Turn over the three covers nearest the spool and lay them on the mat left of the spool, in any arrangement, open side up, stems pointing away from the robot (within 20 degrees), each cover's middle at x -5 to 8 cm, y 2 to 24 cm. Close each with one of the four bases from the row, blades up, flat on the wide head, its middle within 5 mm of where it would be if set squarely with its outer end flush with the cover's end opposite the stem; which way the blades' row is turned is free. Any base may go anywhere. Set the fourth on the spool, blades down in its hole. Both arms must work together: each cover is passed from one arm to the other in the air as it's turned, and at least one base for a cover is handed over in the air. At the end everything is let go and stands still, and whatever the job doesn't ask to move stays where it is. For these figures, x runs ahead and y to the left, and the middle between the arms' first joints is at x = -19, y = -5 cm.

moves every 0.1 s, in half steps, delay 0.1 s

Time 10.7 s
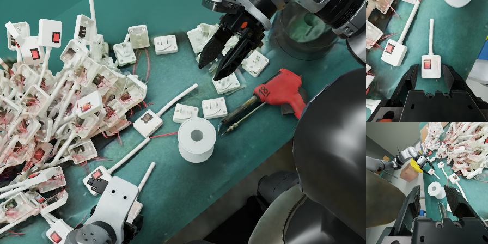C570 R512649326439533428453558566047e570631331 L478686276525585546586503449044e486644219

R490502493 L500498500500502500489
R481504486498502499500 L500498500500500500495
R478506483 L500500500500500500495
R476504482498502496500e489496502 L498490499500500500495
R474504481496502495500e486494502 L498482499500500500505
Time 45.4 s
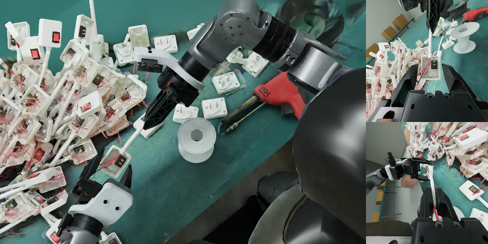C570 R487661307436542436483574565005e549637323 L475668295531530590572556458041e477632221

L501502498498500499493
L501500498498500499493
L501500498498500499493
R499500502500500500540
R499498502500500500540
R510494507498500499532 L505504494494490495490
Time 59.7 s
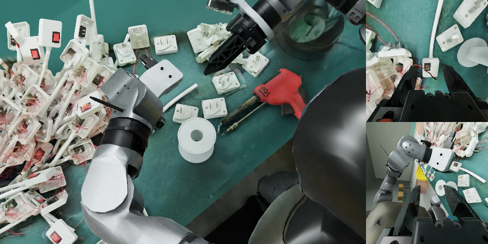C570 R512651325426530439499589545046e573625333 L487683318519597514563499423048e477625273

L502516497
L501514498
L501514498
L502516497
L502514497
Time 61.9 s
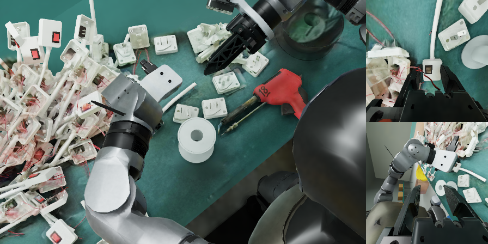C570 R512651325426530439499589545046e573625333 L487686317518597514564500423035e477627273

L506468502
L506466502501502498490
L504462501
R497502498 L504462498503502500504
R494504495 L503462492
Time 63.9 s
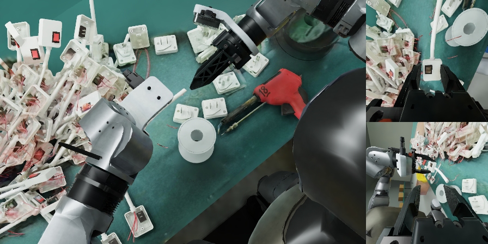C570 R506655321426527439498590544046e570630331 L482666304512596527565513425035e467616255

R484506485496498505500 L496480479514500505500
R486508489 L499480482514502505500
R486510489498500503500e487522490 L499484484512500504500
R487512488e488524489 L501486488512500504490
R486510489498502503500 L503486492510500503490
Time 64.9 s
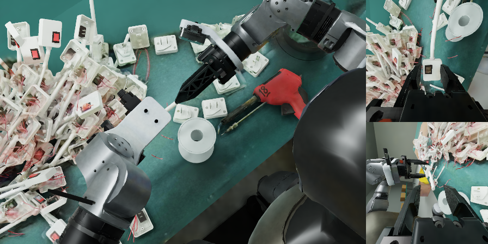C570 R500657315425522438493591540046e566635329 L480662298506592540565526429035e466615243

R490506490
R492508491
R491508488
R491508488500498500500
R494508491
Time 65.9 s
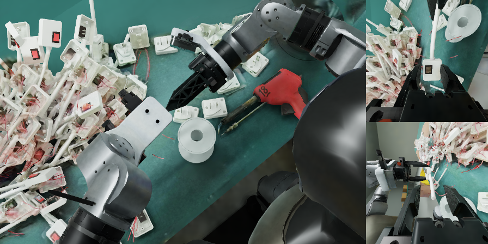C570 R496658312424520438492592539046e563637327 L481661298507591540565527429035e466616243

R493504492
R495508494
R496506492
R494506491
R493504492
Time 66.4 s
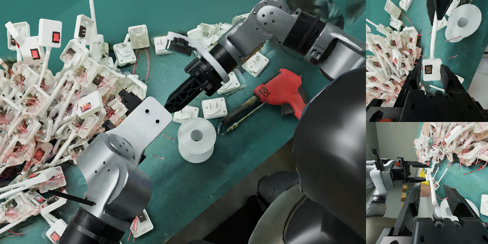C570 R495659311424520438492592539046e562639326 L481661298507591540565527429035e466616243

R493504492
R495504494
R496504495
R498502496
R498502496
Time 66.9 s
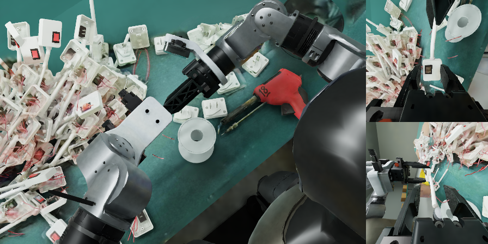C570 R494659311424520438492592539046e561639326 L481661298507591540565527429035e466616243

R499502494
R499502494
R500502497
R500502497
R501502496
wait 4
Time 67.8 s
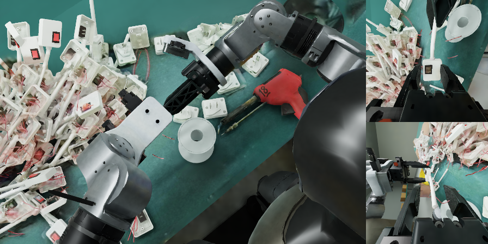C570 R494659310424520438492591540046e561639326 L481661298507591540565527429035e466616243

R500500500497500500460
R500498500499500502460
R500498500499500502468
R499500502500500500488
L500500500500500500490
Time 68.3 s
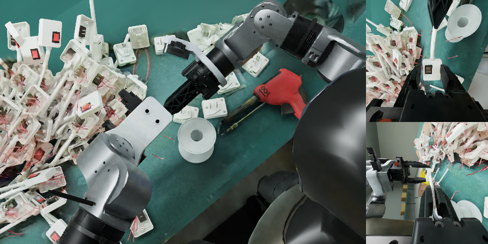C570 R494659310424519437491592539005e561639326 L481661298507591540565527429035e466616243

L500500500500500500504
hold
hold
L500498500500502500537
L500498500500502500537
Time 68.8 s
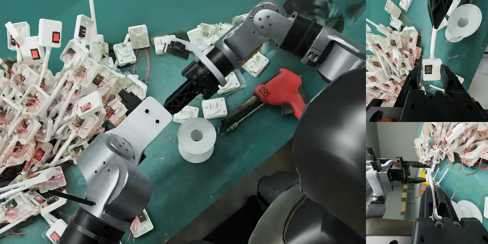C570 R494659310425519437491592539005e561639326 L481661298507591540565527429040e466616243

R500498500534490528496 L498500499505504496526
R500498500569478554496 L494502501512506491507
R501500498594470575496 L493500502520510487500
R502500494600466577496 L494494508526514482500
R502500494600466580496 L493492510530518480500
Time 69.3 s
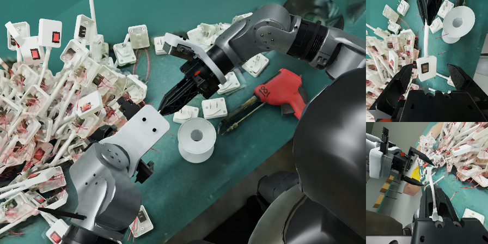C570 R492661313425520437461564566005e564640326 L481663297515588544563526427071e467616237

R500498493602464581496 L496490512534520478500
R501500496602464581496 L496488512535522476500
R502500497603466580496e497526480 L494488511538522476500
R502502497601468578496e488524479 L491488508538522476500
R503500500601468578496 L491488506536522475500
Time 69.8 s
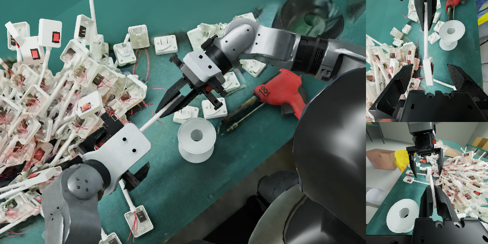C570 R489660315429524434430475567005e566642324 L481664297538571559558531424071e469618230

R506502505603468580496 L491488506536520475500
R504502501600466580496 L490490503534518475500
R507502498598466579496 L490492500531516476500
R509506494598466576496 L488492499528514479500e509558524
R512510494599466574496 L488494499523512482500
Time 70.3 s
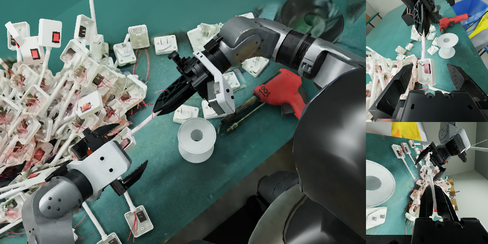C570 R486654317426529439460408505005e560642323 L481664298560547565553538424071e470628232

R511514498599466572496 L487492498521508486500
R509512504570478547496 L487492498513504492500
R506508505538488523496 L490492500508500496500
R502504497508496506496 L493492500
L496492502
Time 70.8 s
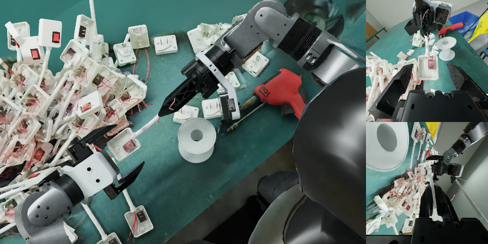C570 R487652315426531441500411454005e559641324 L479664298567535565552541425071e472635236

L496492502
L497492500
L497494500
L497496500
hold
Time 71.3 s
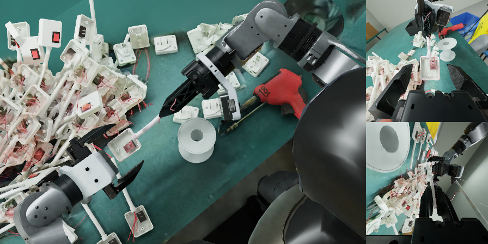C570 R487652315426531441500411454005e560641324 L479664298567534566552541426071e472635236

hold
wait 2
L500500500500500500460
L500500500500500500460
L500500500500500500470
L500500500500500500489
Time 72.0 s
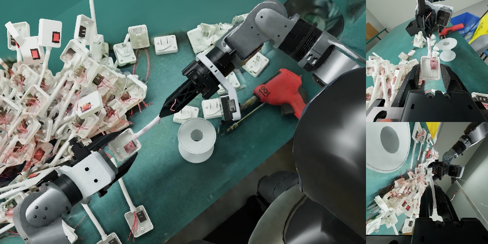C570 R487653315426531441500411454005e560641324 L479663298567534566553542426037e472635236

L500500500500500500493
L500500500500500500494
R499498502500500500540 L500500500500500500494
R499498502500500500540 L500498500500500500504
R508496509500500500540 L504504495497490498500
R516494515500500500520 L508508493494478495500
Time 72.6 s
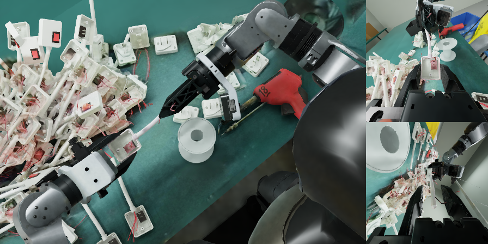C570 R488652315425531441500411454041e560641324 L479663298566534567553542426035e472635235

R518494513500500500507 L513510492494478495500
R519492512e521482516 L516508495494480495500
R522490514498500499500e522478517 L516512495494478495500
R524490518 L516514492492476494500
R518486513497504490500 L518512493492476494500
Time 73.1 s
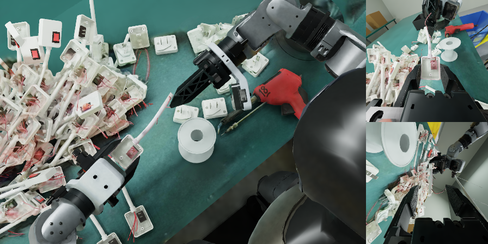C570 R492652319425532442498412453054e564638327 L480665296554536576568536436035e473631227

R518486519497510480500 L515512494492474494500
R520482520497514478500 L515510494492474494500
R518478526495518476500 L515510494493472492500
R517478528495518476500e524470515 L513510492493472492500
R515480526492518477500e524462518 L514510491493472492500
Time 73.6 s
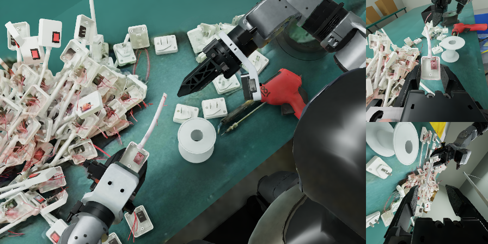C570 R496650324426544448480413454054e567636329 L483667295539539584581529449035e474625221

R510484527494518475500 L514510491493472492500
R503484522494516475500 L517512490492470491500
R501482526495516476500 L517512490492472491500
R498500526494520471500 L518516489490468490500
R496514525494524468500 L519518484488464489500
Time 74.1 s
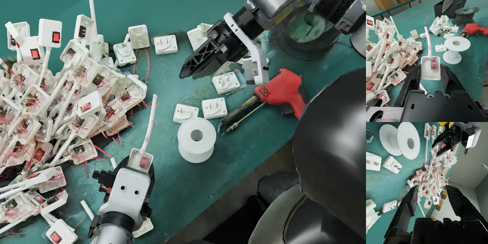C570 R498648330431558457458419459054e570628332 L485668294520542589592524468035e476621218

R497516518495518474500 L518518486489474492500
R497518508497516478500 L518516486490476493500e510508487
R496522499497516478500 L518518486490474493500e512514487
R495524496498518476500 L520514487492472491500
R496528495498520473500 L517512490492474491500
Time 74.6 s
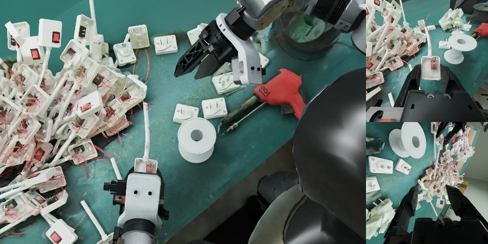C570 R498653332439570464438429468054e570626333 L487671293502547588598517489035e477622216

R498530493498520473500 L518516486490472490500
R496530492496520475500 L521520486490472490500
R496530492498520473500 L523522482490472490500
R498528493498520473500 L523522482490474490500
R498526493498518473500 L523520482489476492500
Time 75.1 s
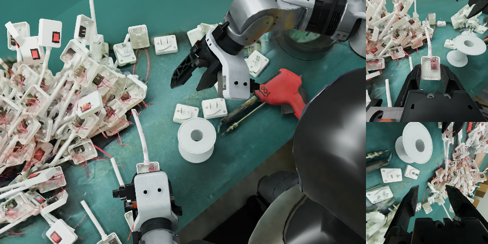C570 R498661330450581470420443479054e569627332 L488673293484551584599513510035e479626215

R496522495498518476500 L522520484487476490500
R495520496498518476500 L521518486490476490500
R497518498500518477500 L520518487492478491500
R496510499500512483500 L520514490493486492500
R497510500500512483500 L519512492493486492500
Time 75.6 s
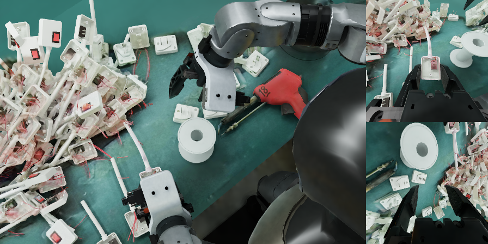C570 R498667329463589474409459490054e565629332 L489676292471557577595510529035e481634215

R497510500500512483500 L516512492493486492500
R496512502499514482500 L518512493493484492500
R498510503500514483500 L515512494495486494500
R496506505501512488500 L516510495496492495500
R498504506501512488500 L516508495498496496500
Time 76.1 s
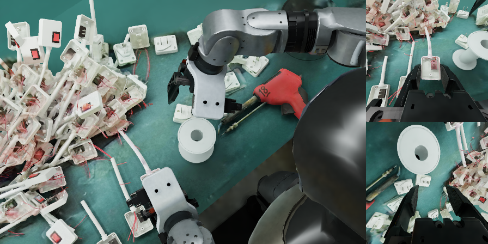C570 R498671327473593475404472498054e560629331 L490678292463561570591508541035e483639217

R496504505501510486500 L514508495
R495504504500512483500 L514508495498498496500
R498506503500512483500 L511510496
R499506504501512486500 L511510496
R499506504500514483500 L512510497
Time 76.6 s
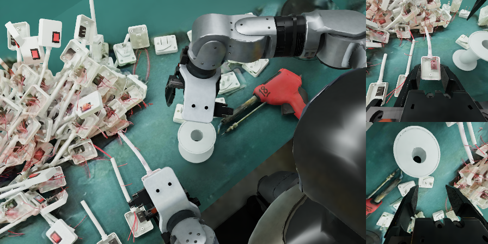C570 R498673327483596476401484505054e556629330 L490678292462561569590507543035e484640218

R498506506500516480500e471480498 L512508497
R498506506500516477500e465476496 L512508497
R501506506499514482500 L514506495
R500510503499514482500 L514506495
R501508506501516478500 L510504497
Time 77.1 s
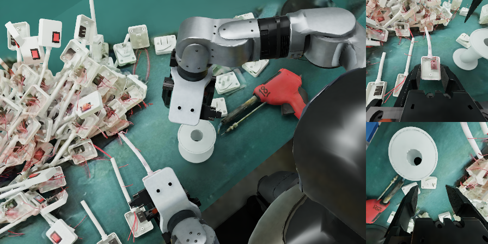C570 R498675326494597476401498514054e550626329 L491679291462562569590507543035e484641218

R498504506502512484500 L506500499
R498502509500508493500
R498498509e496484502 Le492496507
R495496506e498484503 Le492496507
R496496505
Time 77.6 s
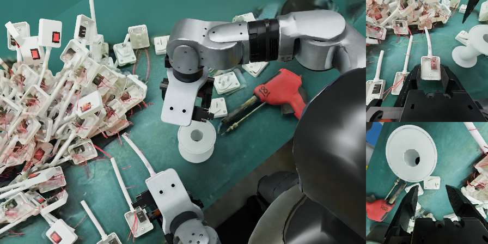C570 R499676327502597476402507520054e547626328 L492680291463563569590507542035e484641218

R496498505
R496496505
R496496505
R498496503
R498496503
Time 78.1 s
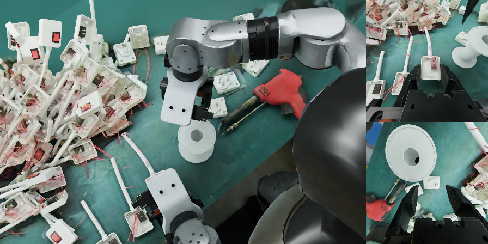C570 R499676327502597476402507520054e547624328 L491680291463562569590507543035e484641218

hold
hold
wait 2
R500510500 L500506500
R501516498 L498510499500498500500
R501522498 L497512500
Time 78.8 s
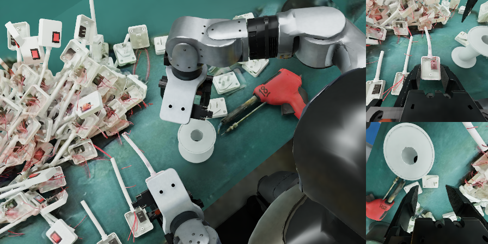C570 R498676328501597477402505520054e547624328 L492680291463563569590506543035e484641218

R504524498 L496514499
R504522498 L496514499
R504520498 L496514499
R502520497 L495514496
R502520497e496498499 L497512498
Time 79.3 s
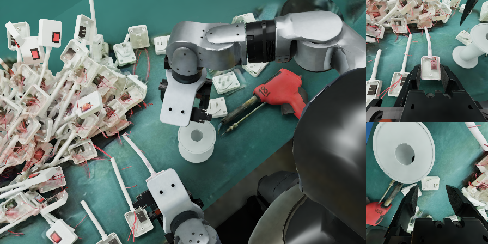C570 R498679327500597476402505520054e546626327 L492681292463563569590506543035e484641218

R504518498e496496499 L497510498
R506516495 L496512499
R505516496 L496510499
R502514497 L497512498
R504516495 L497510498
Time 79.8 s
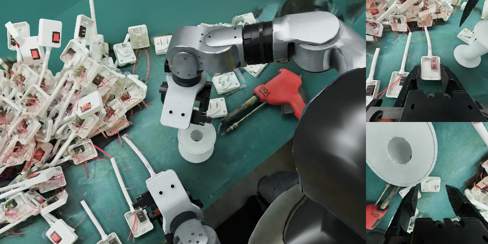C570 R498682328500597477402505520054e546626327 L491683292463563569590506543035e485642218

R504518495 L497512498
R505518496 L497512498
R504518498 L497512498
R505518496 L497512498
R505514496 L497510498
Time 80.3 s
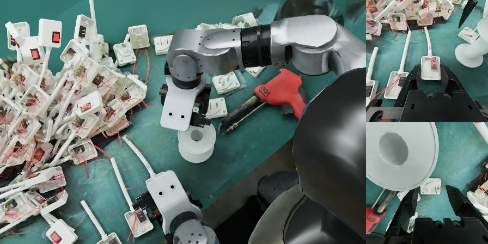C570 R498684327500597476402505520054e545627326 L491684292463562569590506543035e485642218

R504510498 L497506498
R504508498 L497506498
R504508498 L497504498
R505506496 L497504498
R505506496 L498504499
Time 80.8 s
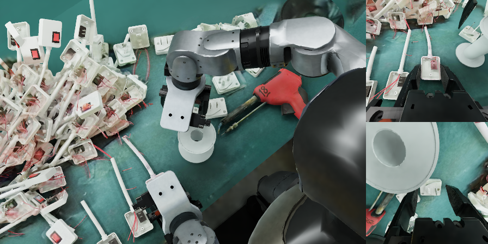C570 R498685327500597476402505520054e545627326 L491685291463563569590506543035e485643218

R504504498
R503504500
hold
hold
hold
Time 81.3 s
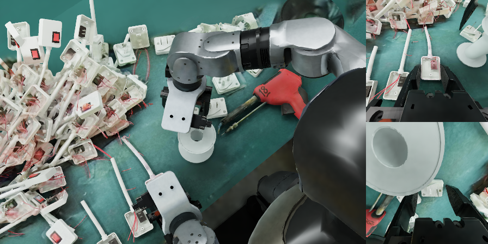C570 R499686327501597476402506520054e545627326 L491685291462562568590507544035e486643218

hold
R500498500500500500482 L500500500500500500531
R500498500500500500482 L500498500500500500531
R500498500500500500489 L500490500500500500521
R500500500500500500493 L500482500
R499488502500500500493 L502472501501502498500
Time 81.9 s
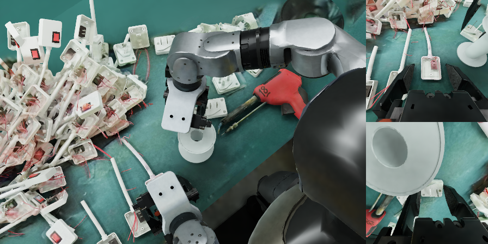C570 R499686327501597476402506520043e545627326 L491685291462563568590507543065e485642218

R500476503500500500493 L502466504503506500500
R498462503 L500464510509518502500
R495454504 L501464516514528505500
R493456500503486502490 L500466520517536508500
R494462501507472500490 L499464524520538510500
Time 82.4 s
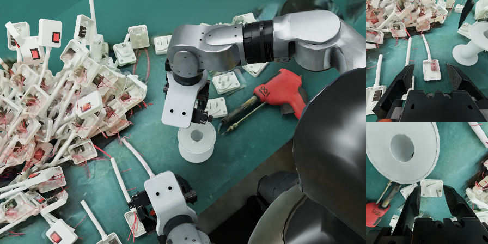C570 R499681328502597478402506519043e546625327 L491680291469560574594508533065e482637217

R494466498512458501504 L496466525520540510500
R497470500514454498500 L494470525520540510500
R496472499514454498500 L492472527522542511500
R494472498514454498500 L491472526520542513500
R494472498516454499500e482464494 L490472527520542513500
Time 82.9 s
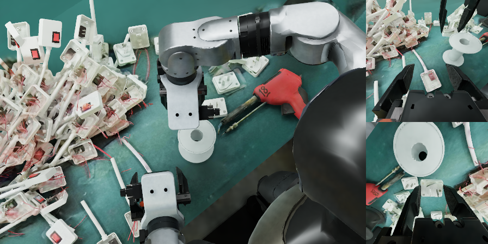C570 R496673327507599486401506489043e543620327 L492675294492548587599511503065e479629216

R494472495516452499490e480462493 L488472529520542513500
R494476491514454498504 L488472529520542513500
R494480485510454497500 L486474525519542514500
R490478487511454498500 L488474526520542513500
R487478490514454498490 L488474526520540513500
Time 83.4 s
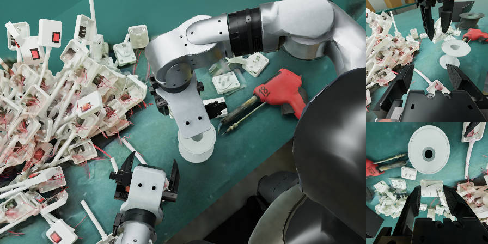C570 R493668323510599500411509456043e539613325 L491671298519537591594519473065e477629219

R487480490516456499490 L487474528520538513500
R488480489516456499504e479470482 L488474526519538514500
R489484492513462500500e482470481 L488478523516530512500
R492490491510468497500 L487482518513524510500e499524524
R494494491507476498500 L488484516510518507500e500522520
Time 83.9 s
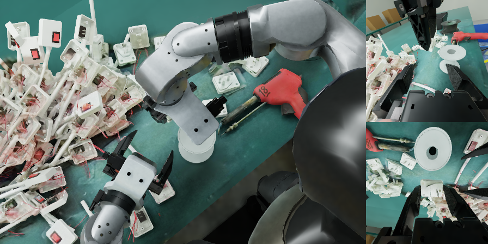C570 R489663319508599515430516430043e535609322 L491669302543528586581530449065e476634224

R494492495506480499500 L485480516511514508500
R492492497504486501490 L485478516510508507500
R491496496504492501504 L491482516509504504500
R490496497504496501500 L494482515508502503500
R490496497503496502500e490484487 L494482515508502503500
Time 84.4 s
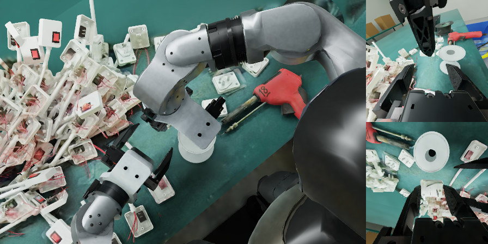C570 R488663316507598518440518422043e533608319 L491668304551526582575534443065e476637228

R491496498502496501490e491484488 L492484514506502502500
R494498498 L494484515
R495502494498502499504 L496486515
R492498494 L496486515
R492498497 L496484515
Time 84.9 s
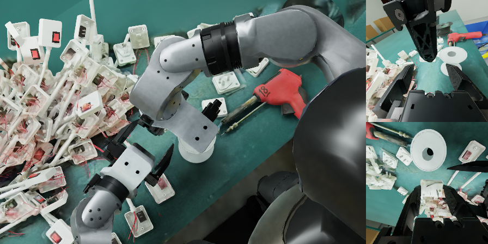C570 R487663314507598519443519420043e531606317 L491668305553526581573535441065e476638229

R492496497 L498482516
R491496498 L501482516
R494496498 L499482514
R494496501 L499482512
R496496502 L496482512
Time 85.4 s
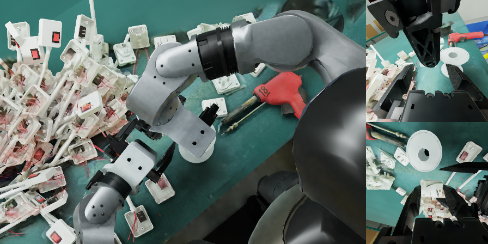C570 R486663313507598519443520420043e530607316 L492668306552526581573534442065e476639230

R496496502 L497482510
R496494502e496488495 L496482509
R496494502e498488496 L494482508
L494484508
L494488505
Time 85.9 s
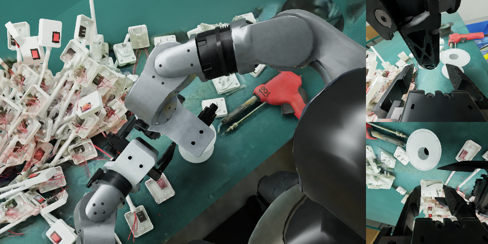C570 R485662313506598520442520421043e529606315 L492667307552526581573535442065e475639230

L496492502
L497496500
hold
hold
hold
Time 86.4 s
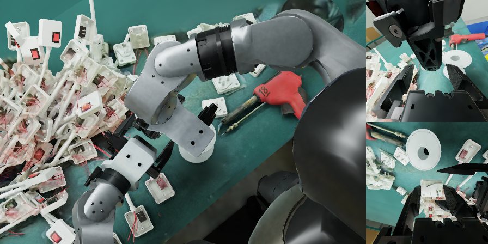C570 R485663313507598519442519421043e529606315 L492666308552525582573536442065e475638230

hold
L503498500500500503495
L506494499502502507495
L506496499501502506490
L504502498499502504490
R499500502502500501490 L501504498499502502490
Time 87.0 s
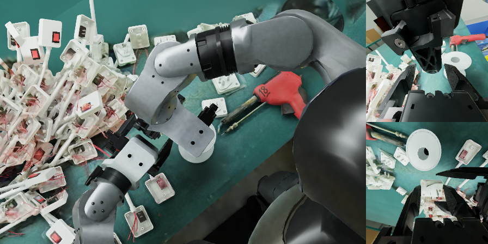C570 R485663313507598519442519421043e529606315 L492665308552524582573538443056e475638230

R500500500502500501504 L501504498500502503490
L501504498499502502490
L500504500500500503490
R499500504500500500490 L500504500499500502490
R500500503500500500504 L500504500499500502490
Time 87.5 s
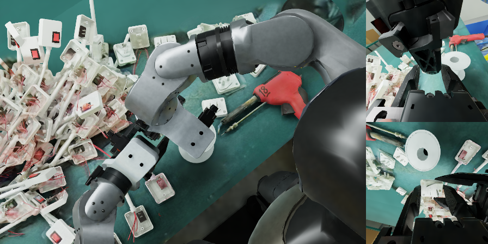C570 R485663312506598519442519421043e530605315 L492665308552524582572539442038e475638230

L500504500497500500491
L501504498497500500492
L501504498498500499495
R499500502500500500490 L501504498500500500495
R499500502500500500504 L501504498500500500505
